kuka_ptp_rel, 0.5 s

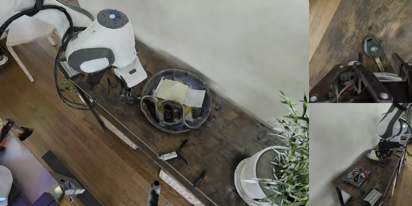R joints 21 23 -33 -127 22 147 30, 537 -118 67, 1 -1 -100, 85 52 0, 49. Camera 307 -437 728, 35 29 -89, 65 -76 1

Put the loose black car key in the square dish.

PTP_REL {A1 -2.83, A2 5.10, A3 3.53, A4 1.27, A5 4.53, A6 3.07, A7 -3.10}
GRIP(49.0)
